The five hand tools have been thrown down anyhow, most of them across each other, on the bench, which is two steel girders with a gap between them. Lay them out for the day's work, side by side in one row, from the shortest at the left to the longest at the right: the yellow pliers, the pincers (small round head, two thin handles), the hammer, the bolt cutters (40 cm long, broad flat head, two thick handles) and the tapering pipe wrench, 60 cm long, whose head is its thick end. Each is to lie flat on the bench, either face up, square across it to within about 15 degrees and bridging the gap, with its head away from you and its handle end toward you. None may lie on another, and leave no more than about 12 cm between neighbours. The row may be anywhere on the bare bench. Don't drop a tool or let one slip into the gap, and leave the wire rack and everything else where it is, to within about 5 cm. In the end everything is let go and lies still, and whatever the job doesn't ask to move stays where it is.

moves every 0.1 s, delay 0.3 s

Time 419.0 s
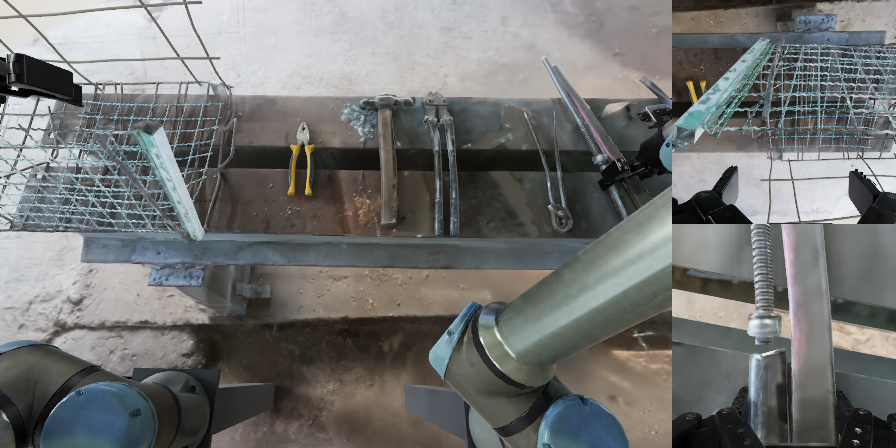C568 R657689353500600500599500517067 L412587327502589546400500503088

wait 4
R500494499
R500488499
R500483500
R502480502
R502480502
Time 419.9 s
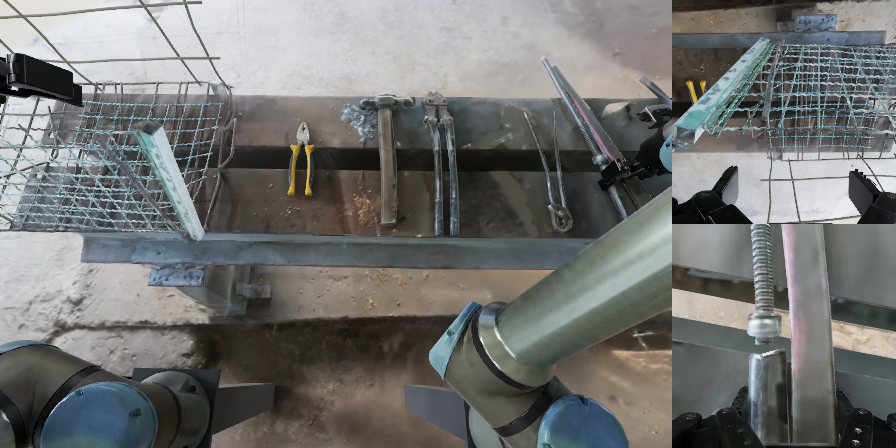C568 R656688352500600499599500517067 L412587327502589546400500503088

R502479502
R502480502
R502480502
R502480501
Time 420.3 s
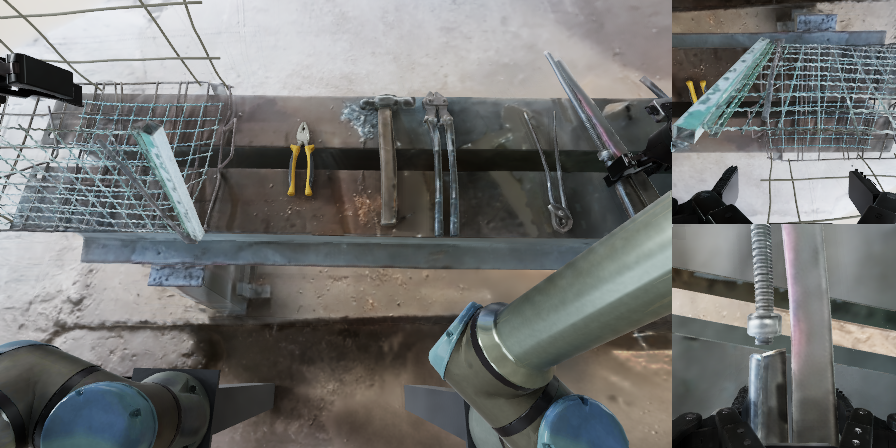C568 R656682352500600499599500517067 L412587327502589546400500503088

R502479501
R502485501
R502492502
R502497501
